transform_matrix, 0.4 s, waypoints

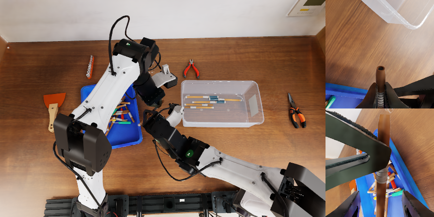R 294 63 151, 74 45 -50, -22 -54 -81, 43. L 329 35 169, -21 -33 -92, -77 -53 37, 7. Camera 67 30 794, 37 -2 -93, -3 -100 1
right matrix: 0.633 -0.216 0.743 0.294 -0.711 -0.542 0.448 0.063 0.306 -0.812 -0.497 0.151; gripper: 0.043
left matrix: 0.607 -0.765 -0.214 0.329 -0.782 -0.529 -0.329 0.035 0.138 0.367 -0.920 0.169; gripper: 0.007

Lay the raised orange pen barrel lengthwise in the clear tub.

right matrix: 0.632 -0.213 0.745 0.294 -0.714 -0.535 0.452 0.063 0.303 -0.817 -0.490 0.153; gripper: 0.044
left matrix: 0.608 -0.765 -0.214 0.329 -0.782 -0.529 -0.329 0.035 0.138 0.367 -0.920 0.168; gripper: 0.000
